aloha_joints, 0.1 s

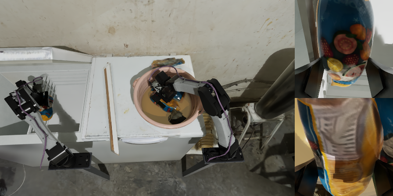R joints 38 129 89 -37 -3 -9, 341 -130 338, 15 18 -97, 74 -67 0, 87. L joints 38 164 122 -35 8 32, 417 720 199, 27 3 -96, 9 -100 -1, 72. Camera -172 21 1338, 48 -3 -88, -4 -100 1
[0.665, 2.859, 2.129, -0.603, 0.145, 0.558, 0.83, 0.662, 2.251, 1.560, -0.650, -0.045, -0.164, 1.00]

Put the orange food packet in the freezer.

[0.668, 2.879, 2.120, -0.627, 0.129, 0.556, 0.38, 0.663, 2.250, 1.558, -0.643, -0.046, -0.162, 1.00]
